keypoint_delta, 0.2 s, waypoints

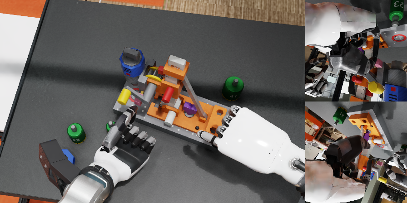R 97 635 208, -51 76 40, -74 -62 25, 30, tips 11 82 183, 0 127 183, -11 82 116, -28 85 117, -46 87 119. L -32 660 282, 38 -15 91, -7 -99 -14, 0, tips 6 -94 178, -4 -112 174, -16 -84 118, -33 -83 117, -51 -87 118. Camera 765, 0 91 41, 100 0 0

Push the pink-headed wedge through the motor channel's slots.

R500500500504503499496497501t500501500i500500500 L500499501498496500499496500m500500500
